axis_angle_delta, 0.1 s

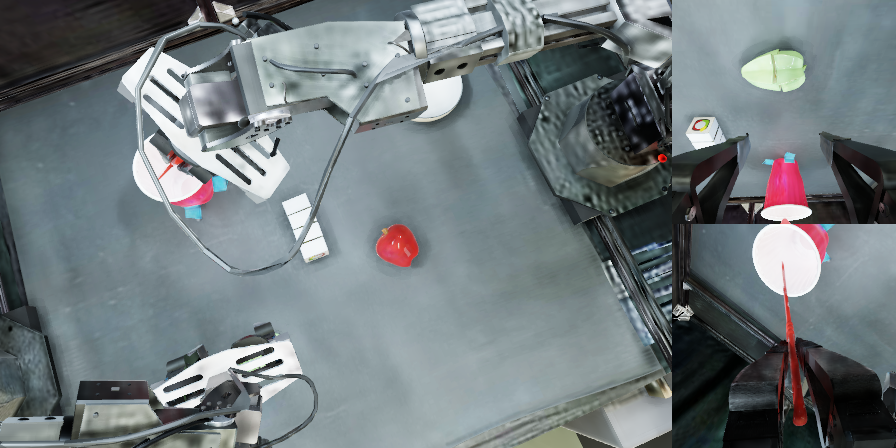R 113 83 247, 29 42 -86, -75 -46 -48, 4. L -68 118 110, 34 2 -94, 2 100 3, 61. Camera -117 0 724, 22 -8 -97, -37 -93 0

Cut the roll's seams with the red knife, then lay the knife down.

right position: -1.1 -2.8 1.6; rotation: -0.09 -0.31 0.95 26.4; gripper: 0.0
left position: 3.8 -5.4 -0.5; rotation: -0.70 0.03 0.72 1.3
